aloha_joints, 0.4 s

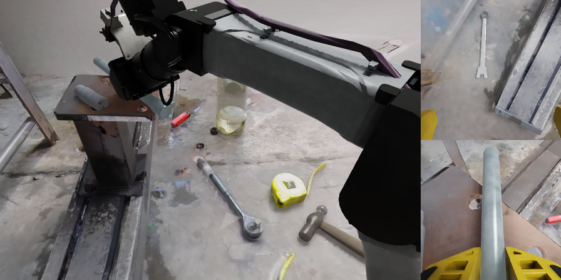R joints 14 113 115 -38 2 1, 541 -96 293, 79 17 -59, 21 -98 0, 19. L joints 12 77 98 -84 6 11, 273 271 312, 47 -1 -88, 0 -100 0, 94. Camera 65 29 559, 64 -41 -65, -54 -84 0
[0.211, 1.343, 1.714, -1.467, 0.105, 0.190, 1.00, 0.250, 1.969, 2.005, -0.666, 0.032, 0.020, 0.20]

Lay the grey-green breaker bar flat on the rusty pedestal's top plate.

[0.211, 1.343, 1.714, -1.467, 0.105, 0.190, 1.00, 0.244, 1.993, 2.007, -0.652, -0.005, 0.004, 0.00]
